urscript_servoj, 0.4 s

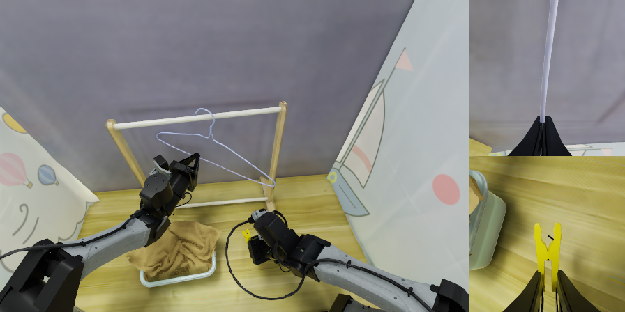R joints 44 67 36 -23 -1 28, 214 -99 104, 42 43 -80, 35 -89 -29, 14. L joints -32 96 51 45 -5 -87, 438 55 261, 89 -45 0, -2 -4 100, 3. Camera -46 -44 839, 64 -3 -77, -8 -100 -3
servoj([0.7720, 1.1611, 0.6261, -0.3943, -0.0148, 0.4860]) # right
rq_move(219) # right
servoj([-0.5563, 1.6802, 0.8981, 0.7839, -0.0918, -1.5251]) # left
rq_move(247) # left

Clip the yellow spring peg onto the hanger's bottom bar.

servoj([0.8393, 1.1789, 0.6574, -0.1544, 0.0810, 0.8337]) # right
rq_move(255) # right
rq_move(255) # left
